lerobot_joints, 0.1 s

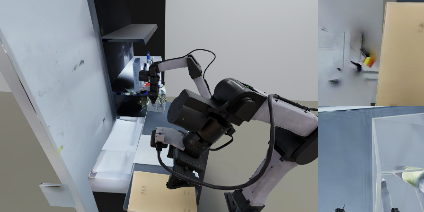R joints -11 118 103 -72 2 -6, 398 -393 100, 4 -4 -100, -10 -99 4, 27. L joints 13 76 99 -84 7 10, 274 355 308, 49 0 -87, 1 -100 1, 94. Camera 284 662 680, 6 -86 -51, -100 -7 0
{"right_j1.pos": -11.1, "right_j2.pos": 117.6, "right_j3.pos": 103.0, "right_j4.pos": -72.3, "right_j5.pos": 2.3, "right_j6.pos": -6.1, "right_grip.pos": 29, "left_j1.pos": 12.7, "left_j2.pos": 76.3, "left_j3.pos": 99.3, "left_j4.pos": -84.0, "left_j5.pos": 6.7, "left_j6.pos": 10.2, "left_grip.pos": 100}

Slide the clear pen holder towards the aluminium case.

{"right_j1.pos": -11.3, "right_j2.pos": 117.4, "right_j3.pos": 101.6, "right_j4.pos": -70.5, "right_j5.pos": 2.2, "right_j6.pos": -6.0, "right_grip.pos": 28, "left_j1.pos": 12.7, "left_j2.pos": 76.3, "left_j3.pos": 99.3, "left_j4.pos": -84.0, "left_j5.pos": 6.7, "left_j6.pos": 10.2, "left_grip.pos": 100}
